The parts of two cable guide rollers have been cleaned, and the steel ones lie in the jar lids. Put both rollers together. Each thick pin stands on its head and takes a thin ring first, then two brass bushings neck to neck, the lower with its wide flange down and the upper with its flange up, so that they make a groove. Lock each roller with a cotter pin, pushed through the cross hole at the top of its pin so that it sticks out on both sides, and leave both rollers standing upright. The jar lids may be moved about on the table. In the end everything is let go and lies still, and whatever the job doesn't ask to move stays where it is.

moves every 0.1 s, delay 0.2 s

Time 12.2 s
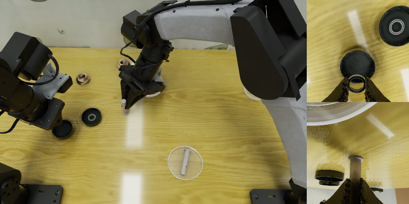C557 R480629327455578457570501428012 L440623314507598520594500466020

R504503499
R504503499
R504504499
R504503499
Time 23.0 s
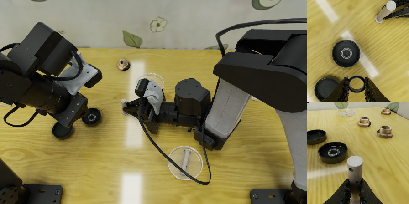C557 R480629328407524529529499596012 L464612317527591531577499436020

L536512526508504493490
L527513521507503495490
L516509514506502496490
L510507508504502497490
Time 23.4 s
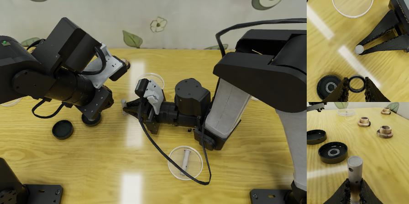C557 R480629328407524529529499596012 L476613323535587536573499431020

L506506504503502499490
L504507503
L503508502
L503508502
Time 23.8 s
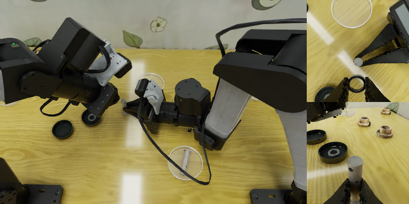C557 R480629328407524529529499596012 L477612324537585537573499431020

L503507501
L502504501
hold
hold
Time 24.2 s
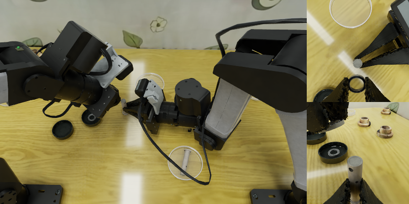C557 R480629328407524529529499596012 L478614325537585537571499430020

hold
hold
hold
L501503501
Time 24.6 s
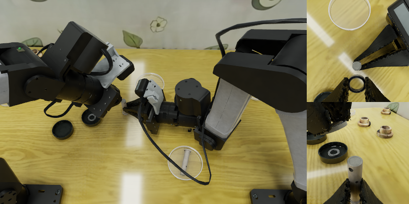C557 R480629328407524529529499596012 L478615325537585537571500430020

L503506503499499501490
L505508504
L506507505499499501490
L505502505
L504499504
L503495504
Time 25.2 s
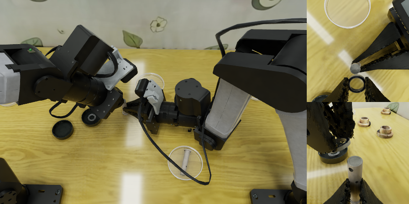C557 R480629328407524529529499596012 L479618325535587535571500429020

L503494504
L502498504
L502501504
L501505504
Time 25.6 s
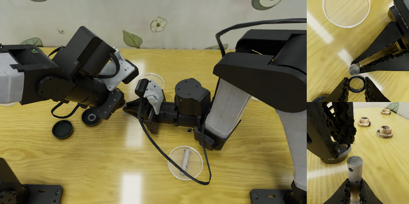C557 R480629328407524529529499596012 L479618325536587535570500429020

L500509502
L499512501
L499511501
L499509501
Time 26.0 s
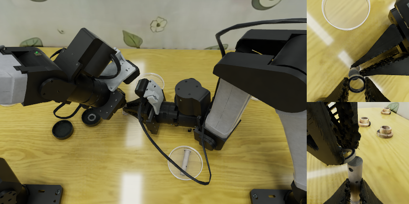C557 R480629328407524529529499596012 L480620326537586536570500429020

L498509499
L497509497497499501490
L496509496497499501490
L496508495496499502490
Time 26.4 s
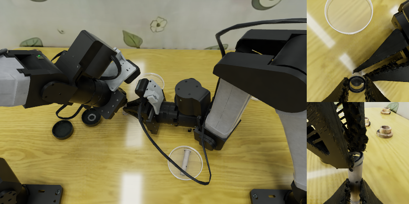C557 R480629328407524529529500596012 L481620328537584539571501430020

L496508495496499502490
L497508496496499502490
L498507497496499502490
L499505498497499502490
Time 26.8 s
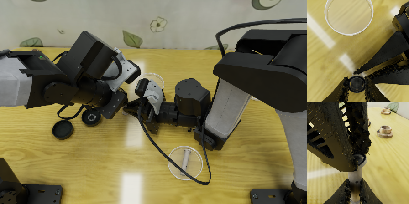C557 R480629328407524529529499596012 L481621328537584539571501430020

L500505499497499502490
L501505500497499502490
L501505500496499503490
L501506500494499504490
L500506499493499505490
L500506499493499505490
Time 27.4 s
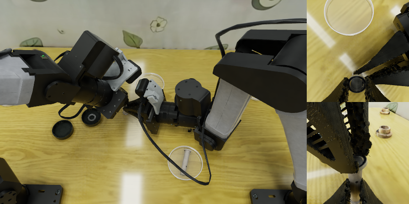C557 R480629329407524530530499595012 L481621328536585538571501430020

L500506498493500505490
L499506498493500505490
L499505498493499505490
L499504498493499505490
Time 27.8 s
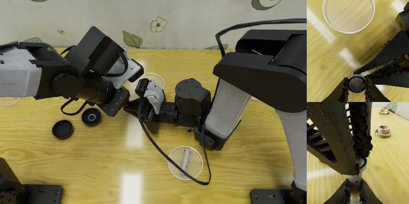C557 R480629329408524530530499595012 L481622328532588534571501430020

L500498499493499504490
L501495499495499503490
L500495498496499502490
L500495498
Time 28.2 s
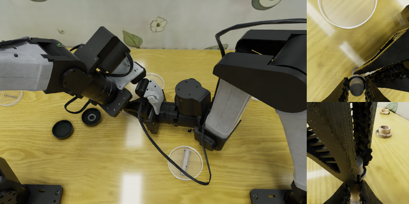C557 R480629328407524529530499595012 L481624328528591530571502430020

L501495499
L501494500
L501495500
L501495500
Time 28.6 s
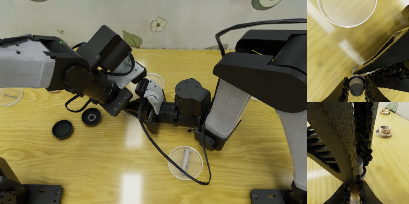C557 R480629328407524529530499595012 L481624328527592529571501430020

L501497500
L501498500
hold
hold
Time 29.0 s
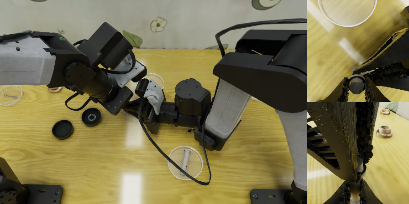C557 R480629328407524529530499596012 L481623328526592528572500430020

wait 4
R500501500500500500526
R500501500500500500526
R500500501500500500521
R498491502503500503500 L501498502
R498488502503500504500 L501498502
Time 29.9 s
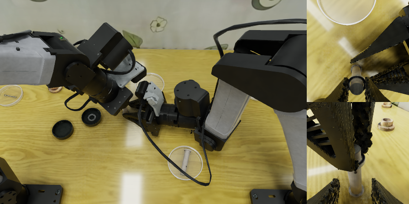C557 R480633328408528528530501596036 L481623327526593527572500430020

R498488502503500504500 L501498502
R498488502503500504500 L501498502
R498488502503500504500 L501498502
R500488501503500503500 L501499502
R504489500503500503500 L501499502
R508491498502500502500 L501499502
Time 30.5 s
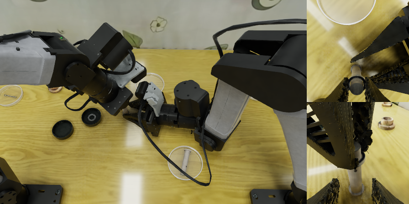C557 R480632328408527528530501596037 L481623327526593527572500430020

R510490497502500502500 L501498502
R512487498502500503500 L501499502
R514485498502499503500 L501499502
R517474498503499504500 L501499502
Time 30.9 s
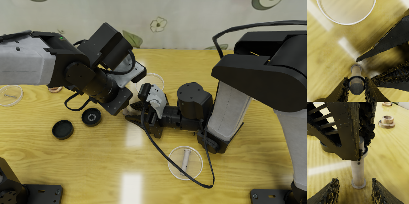C557 R483633326408528529530501595037 L481623327526593527572500430020

R519463499505499505500 L501499502
R523458496505498505500 L501499502
R527462493504498503500 L501499502
R526479489 L501501502
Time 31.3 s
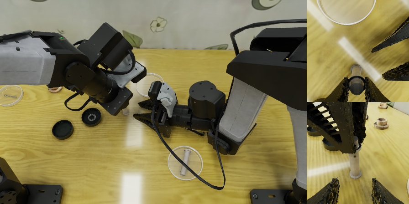C557 R489625326408524530531500595037 L481623327526593527572500430020

R523494486498497497500 L501504501
R514504489497497496500 L500507501
R508505492497498496500 L499511500
R503503496498498497500 L498515499
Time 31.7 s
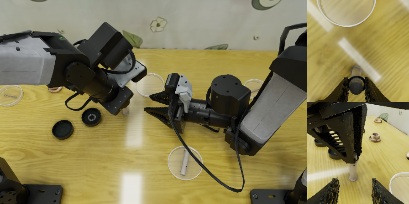C557 R497619324407522530531499595037 L482623328527592528572500430020

R502502496498498498500 L497519497
R502501497 L495523495498500502490
R502501497 L493526494497500503490
R502501498 L492523493497500504490
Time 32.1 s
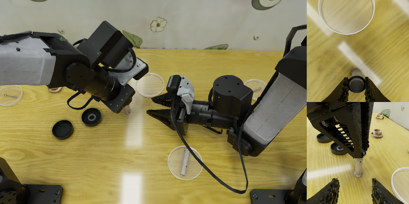C557 R497619323407523529530499595037 L483623330530591530572500430020

R502501498 L493519494497501503490
R502501499 L494517494497501503514
L493517493497500503514
L493517492497501504513
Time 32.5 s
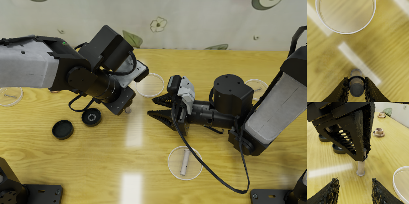C557 R497619322407524528529500596037 L483624330530591530572500430021

L492517492496501504500
L493515493497500504500
L495509496498500502500
L498504498
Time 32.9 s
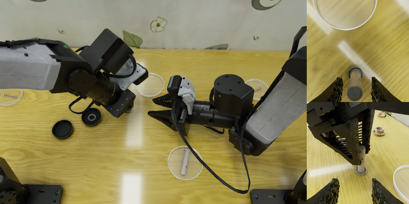C557 R497619322407525528529500596037 L482628328528592528572500430034

hold
hold
hold
hold
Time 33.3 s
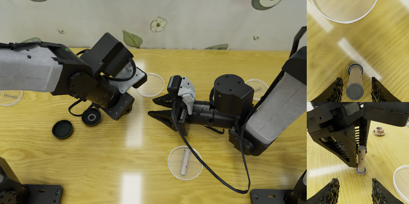C557 R497619322407525528529500596037 L481629328527592528572500430034

hold
L500494499
L500488499
L500473499
L499459500
L493443507501497499500
L484436512502494498500
L463456521501488499507
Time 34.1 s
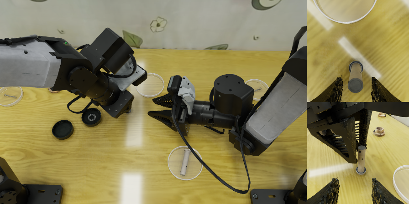C557 R498619322407525528529500596037 L482622329527592528572500430034

L447478527499483500507
L438494530498480500506
L440497531499480499500
L444498531501482498500
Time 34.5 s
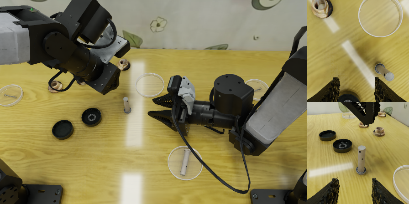C557 R498619322407525528529500596037 L468613340522591535584501446041

L446499532501483497500
L448501536502484497500
L449502539503485497500
L451499543505486497500
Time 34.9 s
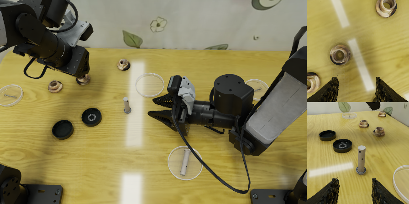C557 R498619322407525528529500596037 L447614351513591539595500467042

L451492549508487497500
L450488554510488498500
L450487555510490498500
L449489554509491499500
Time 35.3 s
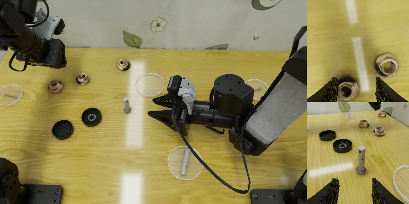C557 R498619322407525528529500596037 L429618362506591541599500485042

L448490553509492499500
L453493548509494499500
L458497544508496499500
L475501531507499499500
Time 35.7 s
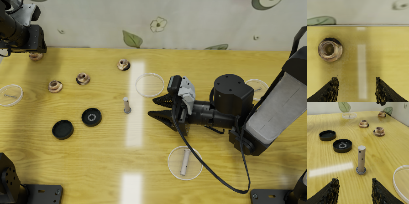C557 R498619322407525528529500596037 L411620376501589545600500498043

L489503522506501499500
L499497514506502499500
L501494511505501499500
L501495508504501499500
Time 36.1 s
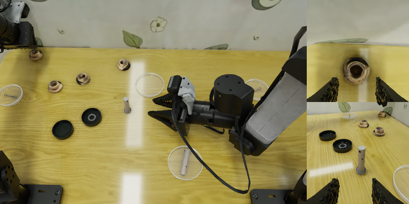C557 R498619322407525528529500596037 L404623382500588547600500500043

L502496506
L502497505
L502497504
L502498503
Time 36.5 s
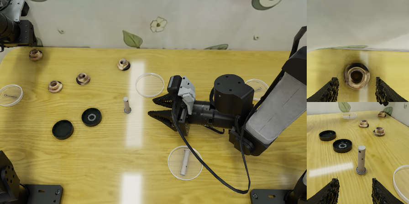C557 R498619322407525528529500596037 L404622383500587549600500500043

L501498502
L500498502
hold
hold
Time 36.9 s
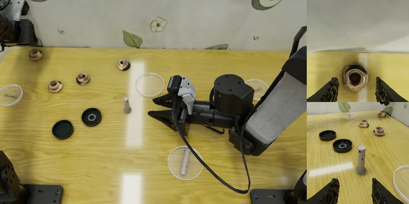C557 R498619322407525528529500596037 L405622383501586550600499499043

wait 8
L498505501
L498512500499499501500
L497520500
L497527499
L498528497
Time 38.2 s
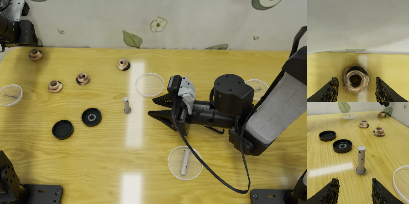C557 R497619323407524528529500596037 L404624384501586550600499499043

L499528494
L500519493
L500512494
L499508494
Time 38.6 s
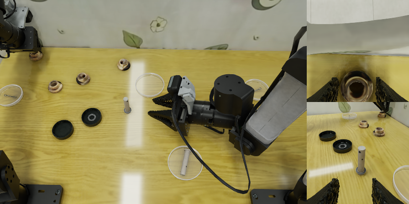C557 R497619323407524528529500596037 L404630385501587550600499500043

L500508493
L500509492
L500509491
L500507492
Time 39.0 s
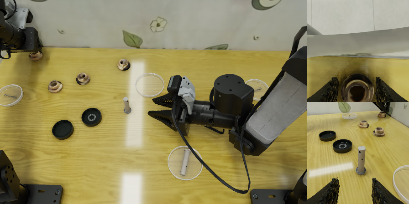C557 R497619323407524528529500596037 L404630385501586551600499499043

L499504495
L498501498
hold
hold
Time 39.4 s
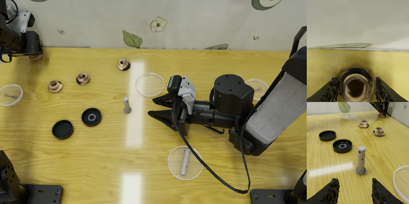C557 R497619323407524528529500596037 L404632383501587550600499499043

L499499500500500500460
L500499501500500500460
L500499501500500500473
L500499501500500500473
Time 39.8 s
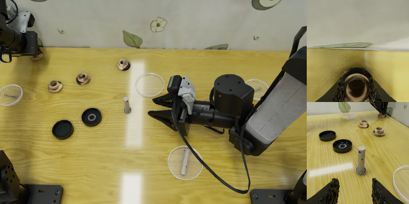C557 R497619323407524528529500596037 L404632383501587550600499500028

L500499501500500500473
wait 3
L500490501
L500480501
L501468501
L500456502
L513449496503502501490
L526447488504504501490
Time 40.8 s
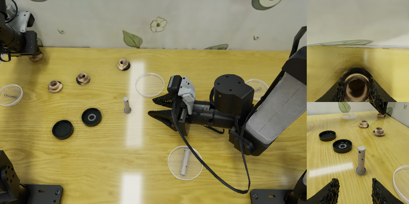C557 R497619323407524528529500596037 L404631383502588547600498500028

L543449480506507501490
L557458475506509500490
L563477462501510499490
L562489454498510498490
